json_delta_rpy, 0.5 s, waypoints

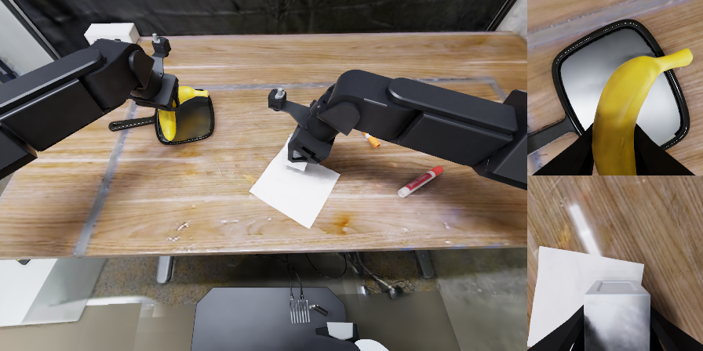R 511 -42 64, 15 34 -93, 92 -40 0, 48. L 643 251 61, 36 -9 -93, -25 -97 0, 33. Base. Camera 218 27 463, 50 0 -87, 0 -100 0

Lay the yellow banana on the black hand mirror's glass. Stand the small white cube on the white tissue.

{"right": {"position": {"x": -39.6, "y": 2.4, "z": -12.3}, "rotation": {"roll": 0.3, "pitch": -0.2, "yaw": -0.3}, "grip": 0.05}, "left": {"position": {"x": 22.0, "y": 28.5, "z": -6.4}, "rotation": {"roll": -0.2, "pitch": 0.4, "yaw": 16.4}, "grip": 0.00}}
